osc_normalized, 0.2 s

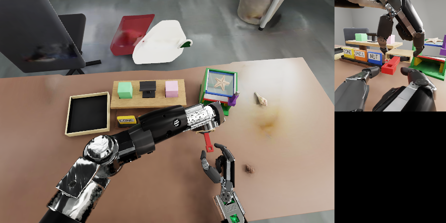R 272 -190 85, 93 36 5, 36 -93 2, 40, tips 15 18 150, 1 79 146, -6 34 78, -21 38 75, -39 42 75. L 367 -187 98, 34 10 -94, 29 -96 0, 72, tips -46 -4 141, -35 90 137, -20 31 71, -5 35 68, 12 40 69. Camera 134 -23 667, 46 -6 -89, -12 -99 0

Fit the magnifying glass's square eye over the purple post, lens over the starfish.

[0.010, 0.003, 0.002, 0.000, 0.000, 0.000, 0.66, 0.000, 0.041, -0.009, -0.002, -0.053, -0.011, 0.000, 0.000, 0.000, 0.000, 0.000, 0.000, 0.000, 0.000, 0.000, 0.000, 0.000, 0.000, 0.000, 0.000, 0.000, 0.42, 0.000, 0.000, 0.000, 0.000, 0.000, 0.000, 0.000, 0.000, 0.000, 0.000, 0.000, 0.000, 0.000, 0.000, 0.000]
